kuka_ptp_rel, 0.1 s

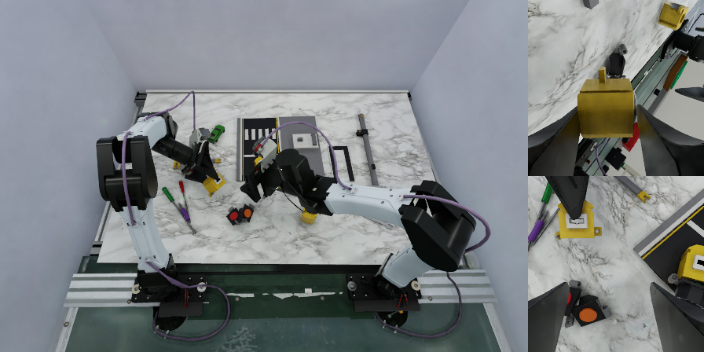R joints 51 94 52 17 -5 7, 282 71 126, 51 75 -42, 78 -61 -15, 76. L joints 3 120 87 -74 51 19, 310 200 87, -13 -78 -61, -3 -61 79, 50. Camera -108 40 840, 49 -1 -87, -1 -100 0

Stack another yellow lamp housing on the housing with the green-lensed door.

R: PTP_REL {A1 -0.10, A2 4.21, A3 5.03, A4 -2.32, A5 -2.26, A6 0.78}
R: GRIP(76.3)
L: PTP_REL {A1 -0.10, A2 0.09, A3 0.11, A4 -0.16, A5 0.06, A6 0.23}
L: GRIP(8.4)
